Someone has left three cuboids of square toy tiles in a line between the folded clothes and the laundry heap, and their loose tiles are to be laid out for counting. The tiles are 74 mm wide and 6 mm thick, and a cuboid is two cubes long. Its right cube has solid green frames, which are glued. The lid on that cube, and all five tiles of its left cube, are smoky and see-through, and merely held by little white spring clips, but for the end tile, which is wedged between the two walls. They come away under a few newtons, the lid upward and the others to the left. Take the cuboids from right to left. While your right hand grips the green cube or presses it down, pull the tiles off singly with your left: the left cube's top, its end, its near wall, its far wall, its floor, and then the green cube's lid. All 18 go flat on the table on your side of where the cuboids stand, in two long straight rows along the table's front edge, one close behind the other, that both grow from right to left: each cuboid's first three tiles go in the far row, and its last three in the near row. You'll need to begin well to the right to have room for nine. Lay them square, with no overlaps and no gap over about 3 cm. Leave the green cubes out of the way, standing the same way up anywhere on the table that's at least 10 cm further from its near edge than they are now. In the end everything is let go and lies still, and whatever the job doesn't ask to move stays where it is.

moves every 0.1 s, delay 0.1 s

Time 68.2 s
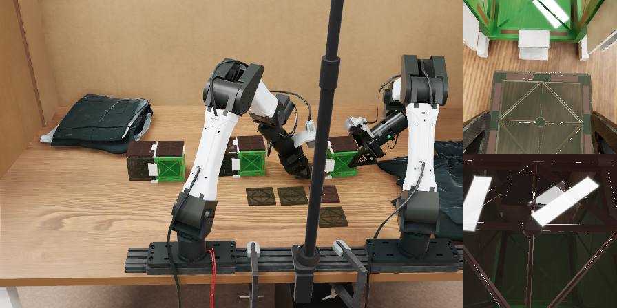C533 R582701560424565493490499600078 L554708556560580503510496401074

L500444482507504493500
L499452472505504493500
L501464477504504494500
L503469474503504494500
L503471469503505494500
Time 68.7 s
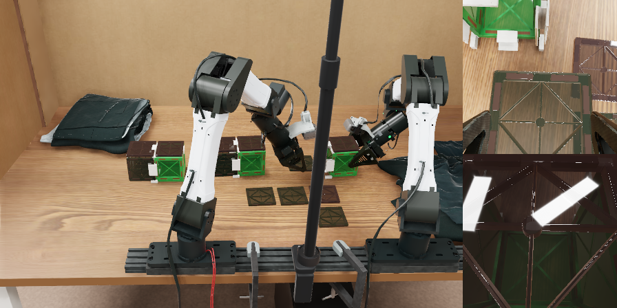C533 R582701560424565493491499600078 L548695546559580504510498401074

L501470462503505494500
L505471474504504493500
L505475474504503493500
L502480469502503493500
L501480462502503494500
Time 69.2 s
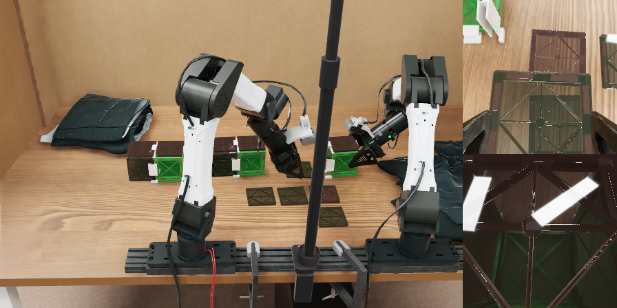C533 R582701560424565493491499600078 L544692532559581502507498400074

L505478476503502493500
L506482477503502493500
L503489473503502493500
L501493463502502493500
L504489476502502493500
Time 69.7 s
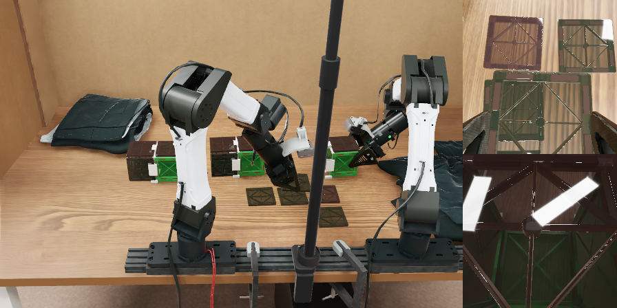C533 R582701560424565493491499600078 L541692518559581501505498400074

L506497480502502493500
L506507481502502493500
L504514475501502494500
L505507481500502495500
L508505491501501494500
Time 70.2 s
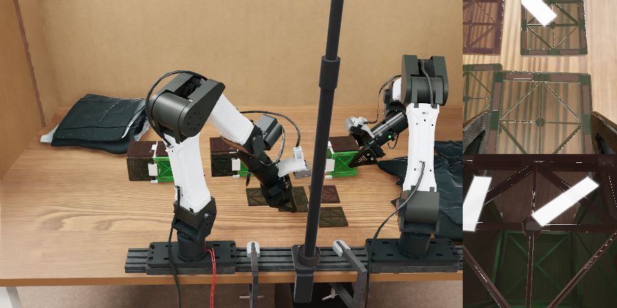C533 R582701560424565493491499600078 L538700507559581501504499400074

L511503499502501493500
L510506499501502494500
L508508497499502496500
L509505498499502496500
L510502499499502495500
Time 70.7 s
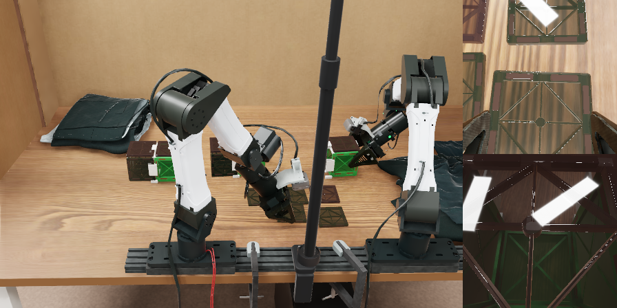C533 R582701560424565493491499600078 L538705505560580503505501400074

L511501500500503495500
L510500499500503495500
L510500499500503495500
L510500499500503495500
L509500498499503496500
